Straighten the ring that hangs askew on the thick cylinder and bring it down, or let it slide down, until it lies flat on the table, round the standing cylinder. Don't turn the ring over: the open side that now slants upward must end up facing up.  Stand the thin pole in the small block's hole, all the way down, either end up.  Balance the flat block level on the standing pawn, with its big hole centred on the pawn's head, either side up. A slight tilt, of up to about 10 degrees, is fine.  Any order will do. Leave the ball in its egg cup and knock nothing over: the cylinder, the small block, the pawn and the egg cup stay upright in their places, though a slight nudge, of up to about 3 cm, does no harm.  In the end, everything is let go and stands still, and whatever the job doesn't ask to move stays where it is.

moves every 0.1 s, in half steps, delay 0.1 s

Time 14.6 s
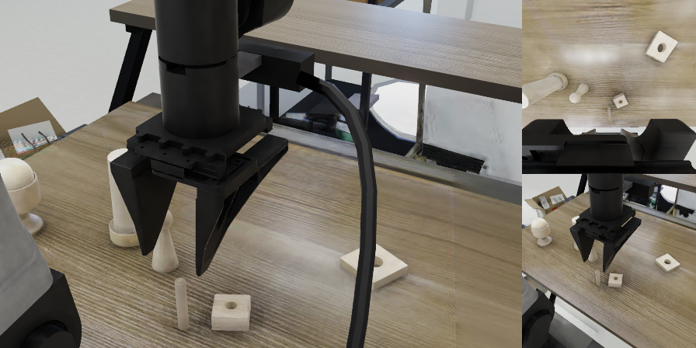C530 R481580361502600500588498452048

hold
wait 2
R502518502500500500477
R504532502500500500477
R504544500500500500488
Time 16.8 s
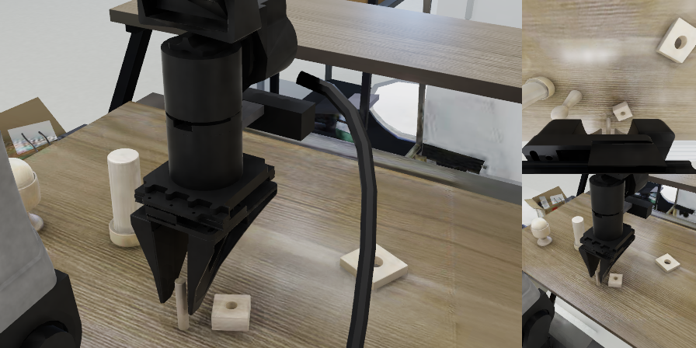C530 R482591361502600499588498452025

hold
hold
hold
hold
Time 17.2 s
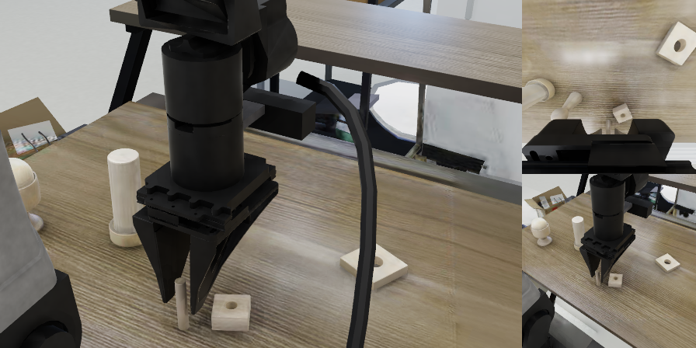C530 R482592362502600501588498452025

hold
R498498498500500500476
R498498498500500500476
R498498498500500500489
R498498498500500500495
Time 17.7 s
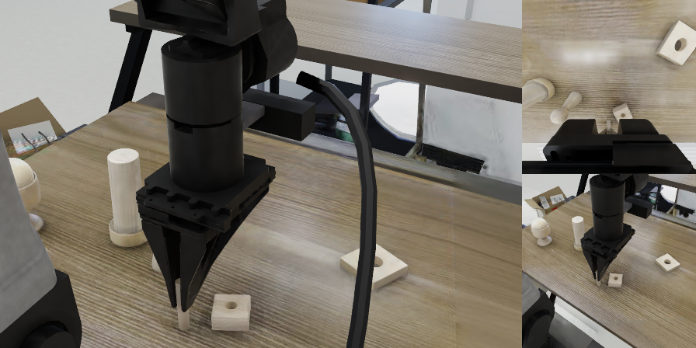C530 R482592361502600500588498452006

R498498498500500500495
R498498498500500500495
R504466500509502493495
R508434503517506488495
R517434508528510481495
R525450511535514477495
